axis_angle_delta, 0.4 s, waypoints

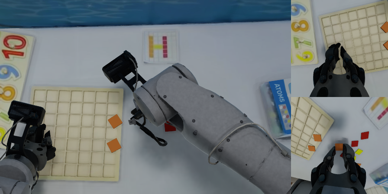R 479 9 45, 21 13 -97, 54 -84 1, 22. L 435 250 21, 62 -20 -76, -31 -95 0, 0. Camera 204 39 1031, 29 -3 -96, -9 -100 0

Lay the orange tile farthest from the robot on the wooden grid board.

right position: -4.8 9.5 -0.6; rotation: 0.02 -0.01 -1.00 13.2; gripper: 1.3
left position: 0.1 0.1 0.0; rotation: -0.54 -0.48 0.69 0.3
